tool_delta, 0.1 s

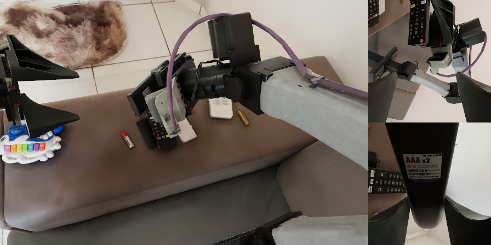R 14 447 320, -80 57 17, -42 -74 52, 45. L -132 379 230, 87 27 42, 10 -92 38, 81. Camera 578, 13 88 45, 99 -15 0

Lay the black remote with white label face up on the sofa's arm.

R501508486486509505485 L490504531492492480501
